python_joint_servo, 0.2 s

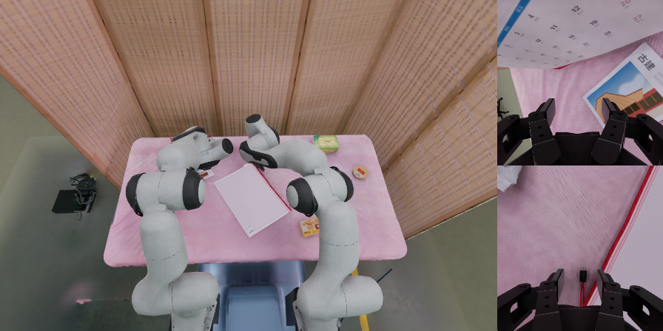R joints 7 49 18 -81 -25 116 109, 651 -44 60, -10 -20 -97, -87 50 -1, 39. L joints 7 32 -10 -112 68 132 -83, 631 326 82, 19 61 -77, -23 -73 -64, 57. Camera -92 34 1256, 52 0 -85, 2 -100 1
right.servo_j([0.118, 0.854, 0.315, -1.417, -0.436, 2.033, 1.895])
right.gripper.move(0.039)
left.servo_j([0.125, 0.559, -0.177, -1.960, 1.190, 2.308, -1.442])
left.gripper.move(0.057)

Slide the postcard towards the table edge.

right.servo_j([-0.016, 0.656, 0.374, -1.752, -0.437, 2.211, 1.749])
right.gripper.move(0.080)
